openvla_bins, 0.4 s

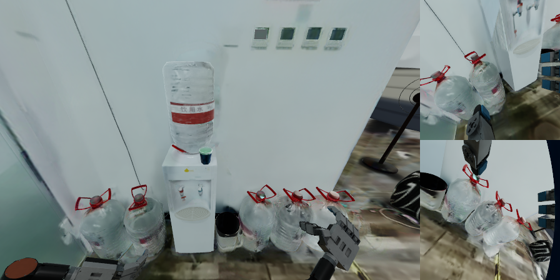R 505 410 696, -12 34 93, -99 1 -13, 140, tips -101 -34 149, -162 -198 129, -134 -218 125, -105 -236 123. L -445 550 648, -29 -4 96, 95 -7 29, 145, tips -104 36 147, -157 205 127, -127 222 126, -95 235 127. Base. Head 0 26. Camera 1313, 0 -90 -44

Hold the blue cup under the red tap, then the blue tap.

128 128 128 128 128 128 252 128 128 128 128 128 128 128 128 128 128 128 128 128 128 128 128 128 128 254 128 128 128 128 128 128 128 128 128 128 128 128 144 129 128 128 128
